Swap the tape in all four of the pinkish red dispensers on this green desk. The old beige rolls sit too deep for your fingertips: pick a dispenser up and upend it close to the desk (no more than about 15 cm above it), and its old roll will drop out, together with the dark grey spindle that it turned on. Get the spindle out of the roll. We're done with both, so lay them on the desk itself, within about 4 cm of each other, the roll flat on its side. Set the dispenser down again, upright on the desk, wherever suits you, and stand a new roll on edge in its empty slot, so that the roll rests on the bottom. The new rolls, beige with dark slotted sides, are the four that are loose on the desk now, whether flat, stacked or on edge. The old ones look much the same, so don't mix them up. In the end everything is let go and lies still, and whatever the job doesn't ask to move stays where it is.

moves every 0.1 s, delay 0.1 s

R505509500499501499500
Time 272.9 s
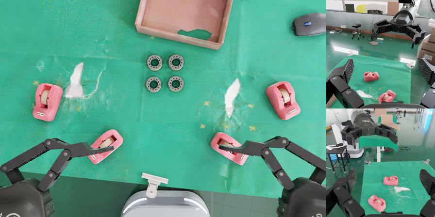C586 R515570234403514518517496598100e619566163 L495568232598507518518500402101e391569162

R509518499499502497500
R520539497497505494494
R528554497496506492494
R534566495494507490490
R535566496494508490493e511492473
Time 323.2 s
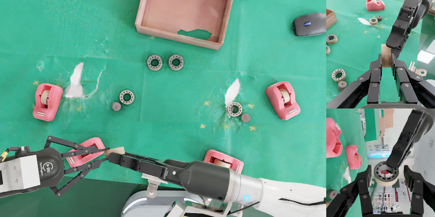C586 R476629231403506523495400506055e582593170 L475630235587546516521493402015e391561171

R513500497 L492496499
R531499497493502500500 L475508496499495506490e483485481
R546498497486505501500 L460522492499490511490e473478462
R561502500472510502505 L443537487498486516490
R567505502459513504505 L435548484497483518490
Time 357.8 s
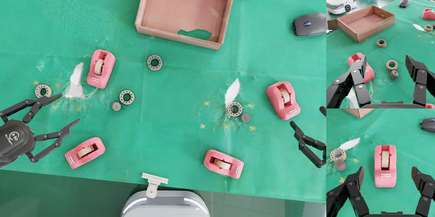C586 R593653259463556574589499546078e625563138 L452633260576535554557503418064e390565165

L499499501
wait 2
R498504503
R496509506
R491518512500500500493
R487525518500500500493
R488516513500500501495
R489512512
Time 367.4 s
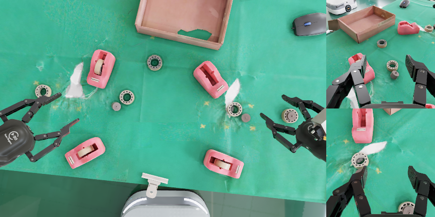C586 R576657263452569555575499566067e626555159 L452632260576535555557503418064e390565165

R558498472495501496500
R543497481497500497500
R528498488498501498500
R511499494
R506499499
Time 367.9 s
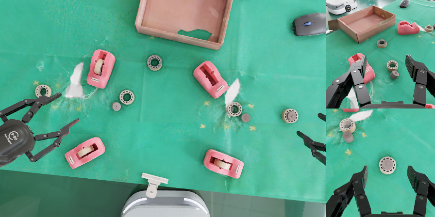C586 R596656253456574551576500565066e629550155 L452632260576535555557503418064e390565165

R502500499
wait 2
R499505502
R496511504
R491522508500499500492
R487530511500499500492
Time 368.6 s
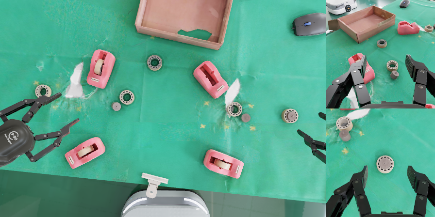C586 R597659254457575551576499565065e628552156 L452632260576535555557503418064e390565165

R486523508499499500494
R486518507
R492518509
R492516507
R491510506
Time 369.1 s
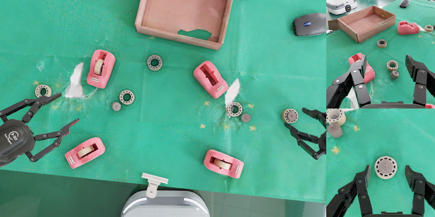C586 R593670258458575550576499565059e622560163 L452632260576535555557503418064e390565165

R495504504501500501471
R497500502501500501471
R499500500500500500480
R499501499500500500491
R500501499500500500491
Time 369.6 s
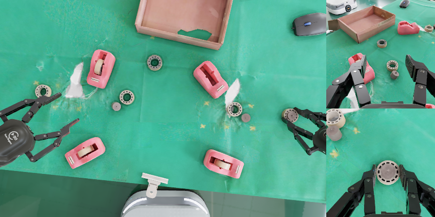C586 R592672259457574551576499565039e620563164 L452632260576535555557503418064e390565165

R500501499499500500492
R500497499
R500494500
R501486500
R502480502
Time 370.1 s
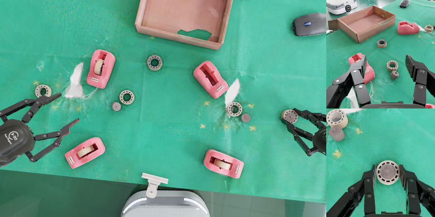C586 R591670258456575550575500566039e621561164 L452632260576535555557503418064e390565165

R499481508
R496487512
R492490513
R492492511
R494495510
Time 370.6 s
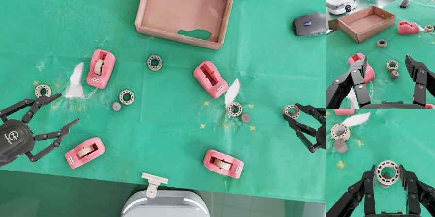C586 R589664262457575550576500565039e623557164 L452632260576535555557503418064e390565165

R493497509
R493498507
R494498507
R494498508
R494498507
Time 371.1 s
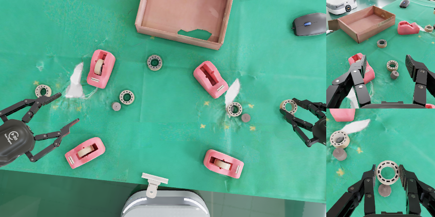C586 R586663265457575550576500566039e623556166 L452632260576535555557503418064e390565165

R496499504
R498499502
R498499501
R498499501
R499499501
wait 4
R497504500
R494509499
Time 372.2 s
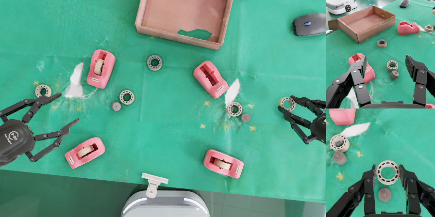C586 R585663267457575550576499566039e622557167 L452632260576535555557503418064e390565165

R495516498
R498521498
R498518499 L508505505499499501500
R495512498 L515510511498497502500
R497505499500500501514 L532521520496494504500
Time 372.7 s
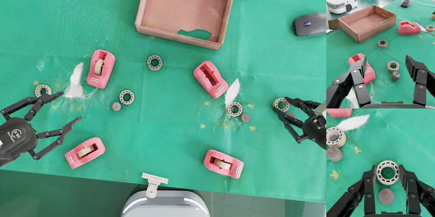C586 R584670266457575550576499566039e619562169 L454633262575536555558503419064e390565165

R500503499500500500513 L542531529494492505500
R500501499500500500510 L551535532494491506500
L553535536495491506500
R499488499 L558530536495491505500
R499476500 L557529537495491505500
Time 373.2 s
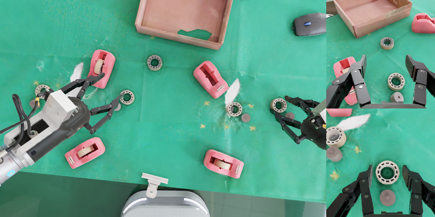C586 R583670266457575550576500566050e619562168 L474650277562549562571500429064e394567169

R505468501 L548518528498494504500
R508468501 L536509520499497503500
R507480501 L518504509
R506492502 L508499505
R503500500 L500499503
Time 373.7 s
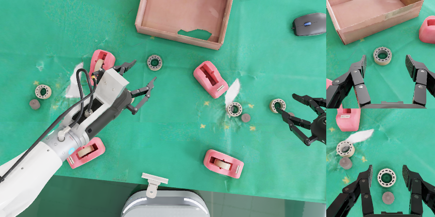C586 R583658266456575550575500566050e624554166 L490658287554555564576501435064e406571183

hold
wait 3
L502505503
L504510505
L510520510
L516528514
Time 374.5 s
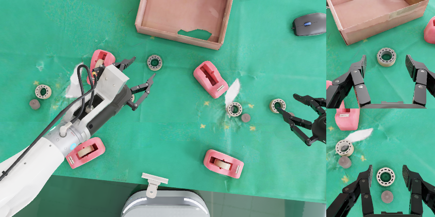C586 R584659266457575550575499566050e624553166 L490661290553555565577502436064e409573184

L519527512
L522521507
L517514504
L512509502
L508504500500501499468
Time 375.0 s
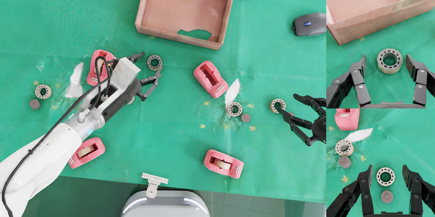C586 R584659266457575550575499566050e624553166 L495671296553555565576502436064e422580186

L504502499501500499468
L502501499500500500477
L501502497499500500491
L500502498500501500491
L499502498500501500491
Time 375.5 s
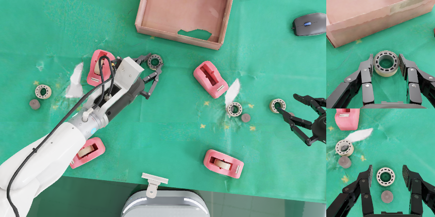C586 R584659266457575550575499566050e624553166 L497671296554554565576501435042e424581187

L500496499
L500491499
R492493498498501504500 L503476492502502498490
R484486495495502507500 L506463487505504494490
R469470491489503514495 L512457472507508489490
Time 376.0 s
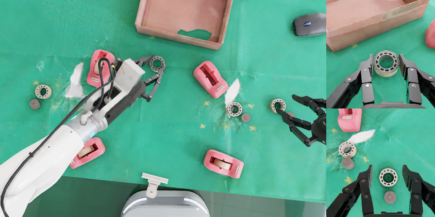C586 R582657265455574549576504565050e624553166 L499665293557551564574500433042e419580185

R457458488485504519495 L515459460508510486490
R449449490483505521492 L521458451508511484490
R445449488481504522494 L523458450508511483490
R444448487480503521492 L524456452508512482490
R443448487479503520495 L524456453508512482490
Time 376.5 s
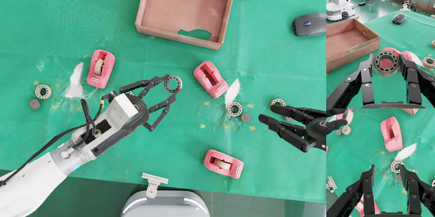C586 R561638258434568532573548548042e622547175 L510642273578525557560495420042e413586171

R443449487479501518500 L526453455509511483490
R446451487478501517500 L526453457509511483490
R457463490484500512500 L519466469506508487490
R470475493490499508500 L514475481504505491490
R486489496495499504500 L507483493503502496490
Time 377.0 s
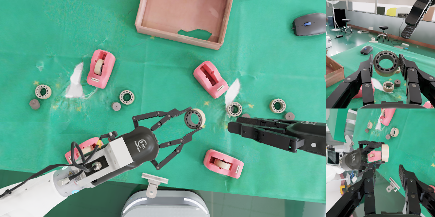C586 R538618252418556513558579522039e613544188 L520624254590497544544493410042e420591170

R494496499 L502492499
R497499500 L499496501
L498498501
L499497501
L499499501
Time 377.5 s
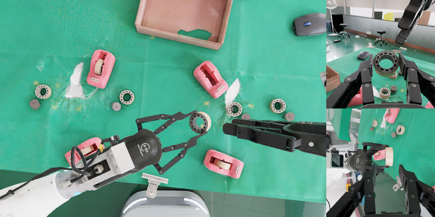C586 R536616251417555511556580520039e611544191 L522621252590495543542494410042e421591170

hold
hold
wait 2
R496504501
R491509501
R481518501500500500493
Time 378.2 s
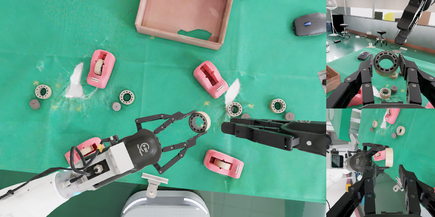C586 R534617252417555511556580521039e610545191 L521621253590495543543494410042e421591170

R475523502500500500493
R479518501499500500495
R486511501
R494505501500500500474
R498502499500500500474
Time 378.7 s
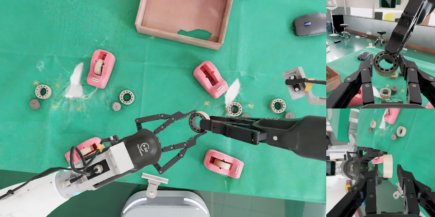C586 R526624253417555511556580520028e609549191 L521621253590495543543494410042e421591170

R500501499500500500483
R501501499500500500493
R501501499500500500493
R501501499500500500493
L500500500500500500515
